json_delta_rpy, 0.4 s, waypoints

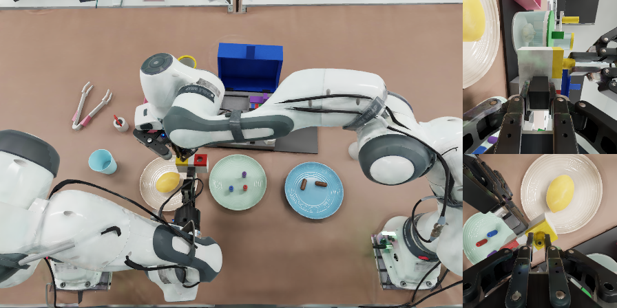R 230 185 182, -22 0 -98, 57 81 -13, 15. L 175 160 137, 97 0 -22, 22 0 97, 22. Camera -81 26 1034, 34 1 -94, 0 -100 -1

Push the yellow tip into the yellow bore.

{"right": {"position": {"x": -2.6, "y": -4.4, "z": 1.8}, "rotation": {"roll": -0.5, "pitch": 0.0, "yaw": 0.0}, "grip": 0.00}, "left": {"position": {"x": -8.4, "y": -1.2, "z": -13.3}, "rotation": {"roll": 0.1, "pitch": 2.0, "yaw": -0.5}, "grip": 0.00}}
